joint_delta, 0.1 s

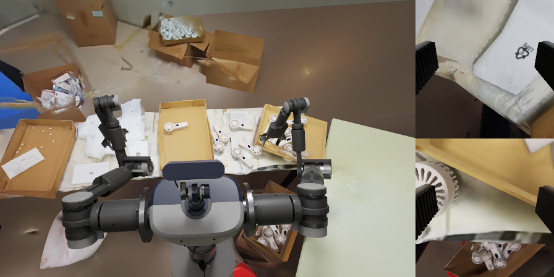R joints -59 64 89 -103 34 135 10, 448 -406 85, -5 3 -100, 1 -100 -4, 74. L joints -129 -105 89 -104 23 145 -31, 448 421 142, -6 3 -100, 65 -76 -6, 74. Camera -193 -22 1318, 49 -3 -87, -4 -100 0

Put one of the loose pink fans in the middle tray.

R506502496497503507499478 L500500500501500500501500
